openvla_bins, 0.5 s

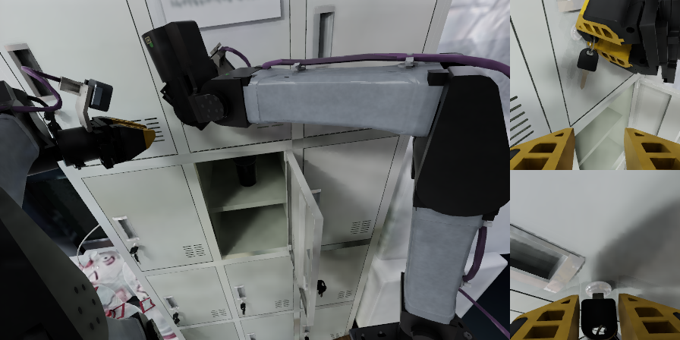R -138 -160 486, -28 -38 88, 66 60 46, 21. L -212 -73 437, 70 -32 64, 71 35 -61, 29. Camera 727, -10 -83 -56

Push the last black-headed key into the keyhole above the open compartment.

127 128 127 127 127 126 99 128 128 128 128 128 128 82
